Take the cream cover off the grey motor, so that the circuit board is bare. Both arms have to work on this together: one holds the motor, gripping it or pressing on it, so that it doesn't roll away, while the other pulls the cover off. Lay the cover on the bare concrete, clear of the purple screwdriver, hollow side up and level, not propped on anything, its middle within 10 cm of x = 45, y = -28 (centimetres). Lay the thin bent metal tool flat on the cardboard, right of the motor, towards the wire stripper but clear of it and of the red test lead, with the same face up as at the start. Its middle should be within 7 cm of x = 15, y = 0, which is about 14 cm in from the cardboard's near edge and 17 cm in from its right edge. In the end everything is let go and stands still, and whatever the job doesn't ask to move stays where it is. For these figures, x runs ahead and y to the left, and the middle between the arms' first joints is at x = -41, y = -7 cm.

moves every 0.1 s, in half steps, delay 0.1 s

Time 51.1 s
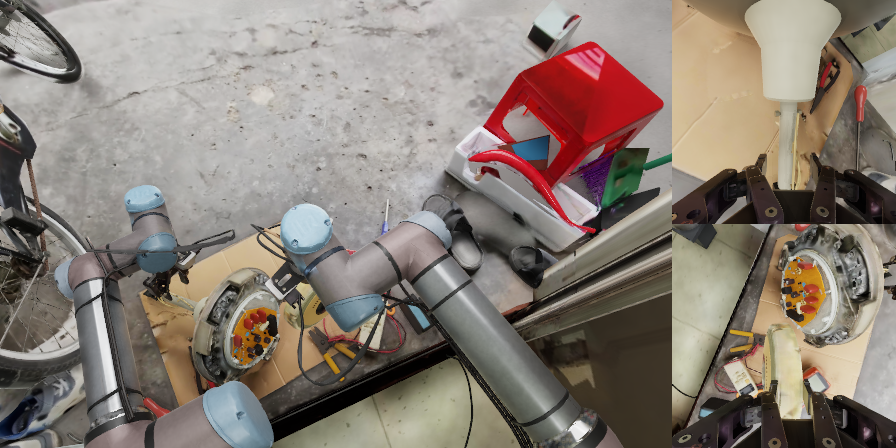C565 R488710315497600505431494572033 L394755321495593463456465418057

R528490535500518500490 L503452511505502504500
R524490532500516500490 L504458509
R522492531500516500490 L504456509
R521492529500516500490 L504456507504500501500
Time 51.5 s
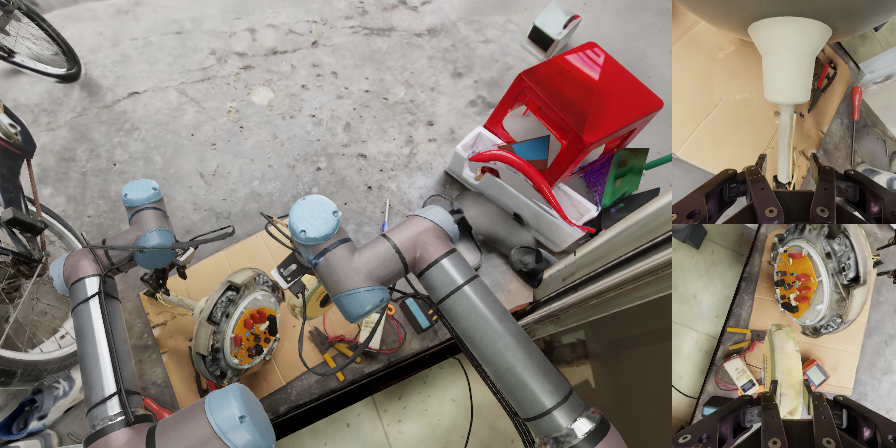C565 R491709318497600506435494576033 L394750322493593465456466417057

R519492530501516502490 L505454505504500501500
R518492532501516502490 L505452505506500502500
R518492532501516502490 L505452505506500502500
R517490534501516502490 L505452505506500502500
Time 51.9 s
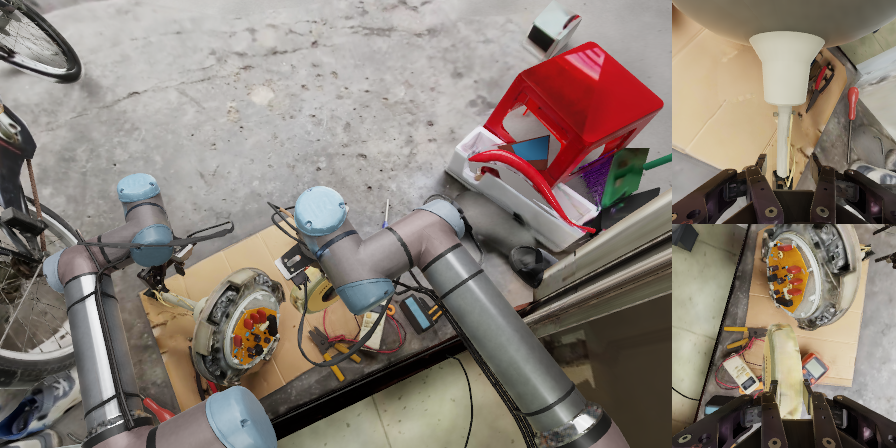C565 R493708322497600507441493580033 L395744323493594467456467417057

R518490532501516502490 L505452505506500502500
R517492530501516502490 L505456505
R513492529501516502490 L505456504505500504500
R510492530503516503490 L508456502505500504500
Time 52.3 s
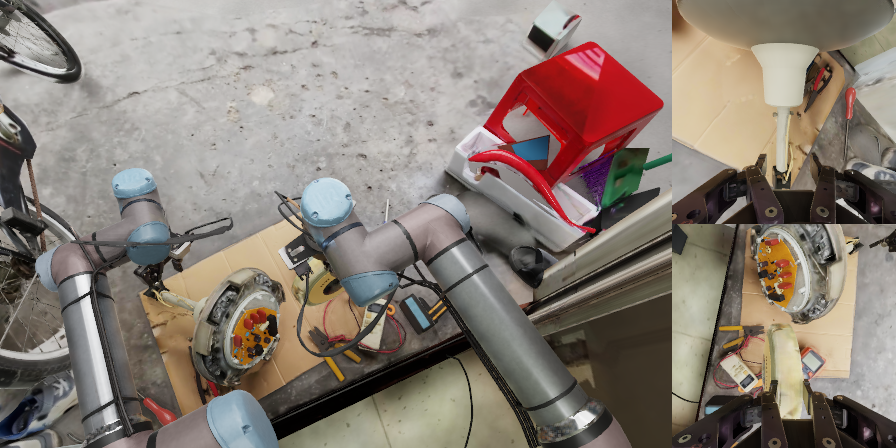C565 R495707326496600507446492584033 L395739324492595469456468416057

R508492531503516505490 L508454502505500504500
R508490531503516505490 L508452500505502504500
R507490533503516505490 L506452500505502504500
R507490533503516505490 L506452500506502502500
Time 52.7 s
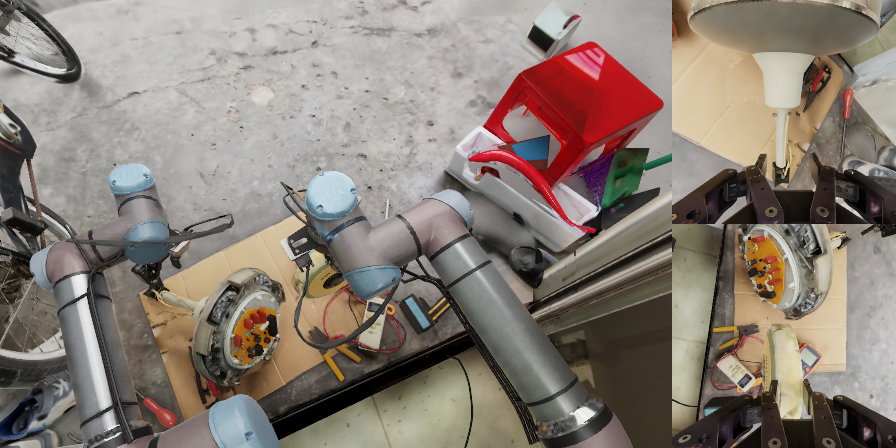C565 R496706330495599509452490587033 L396733324490595471456470415057

R505490533503516505490 L506452500508502502500
R506492529503514505490 L506456500506500502500
R503492528503514505490 L508456500506500502500
R498492529503514505490 L509456498506500502500
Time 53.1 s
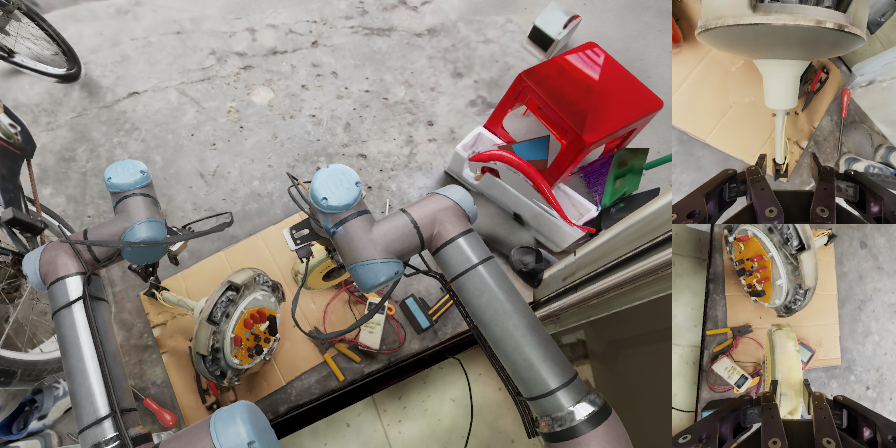C565 R496705333493599511458488590033 L397727324489596474456472415057

R496490530502514507490 L509454498505500504500
R494490529502516507490 L509454498507500504500
R493490531502516507490 L507452498507500504500
R493490531504516507490 L507452496507502504500
